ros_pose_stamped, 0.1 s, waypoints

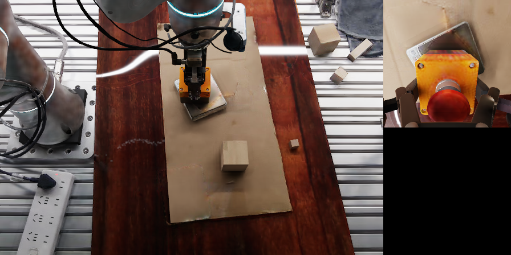R 366 73 76, 0 0 -100, 0 -100 0, 72. Camera 365 -354 843, -1 37 -93, 100 1 0
pose: {position: {x: 0.3656, y: 0.0728, z: 0.0763}, orientation: {x: 1.000, y: -0.002, z: 0.001, w: 0.002}}
gripper: {position: 0.0724}

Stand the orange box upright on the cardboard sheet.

pose: {position: {x: 0.3653, y: 0.0729, z: 0.0851}, orientation: {x: 1.000, y: -0.001, z: -0.001, w: -0.001}}
gripper: {position: 0.0324}
